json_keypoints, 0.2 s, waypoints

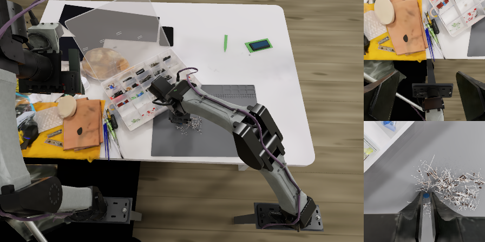R 329 50 18, 34 -6 -94, -7 -100 4, 11. L 271 349 314, 46 -1 -89, 1 -100 1, 87. Camera -38 33 814, 42 2 -91, 4 -100 0
{"right": {"points": [287.6, 57.8, 130.9, 329.9, 65.8, 17.9, 327.8, 35.0, 19.1]}, "left": {"points": [215.7, 350.0, 420.3, 271.9, 295.6, 314.8, 270.9, 402.5, 313.3]}}

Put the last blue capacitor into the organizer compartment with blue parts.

{"right": {"points": [284.0, 60.2, 135.6, 326.0, 63.6, 22.7, 324.5, 42.2, 23.6]}, "left": {"points": [215.6, 349.9, 420.4, 271.8, 295.4, 314.9, 270.8, 402.4, 313.4]}}
